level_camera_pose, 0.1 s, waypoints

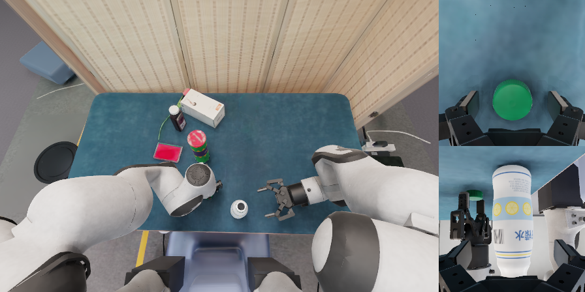R 144 746 86, -92 34 -20, 21 -1 -98, 85. L -74 848 138, 0 100 0, 90 0 43, 70. Camera 870, -3 92 40, 100 3 0
R536687271408534480521499402085 L482712285500600500590500543070

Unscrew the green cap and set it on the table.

R536687272408535481520500402085 L481692285500600500590500543072
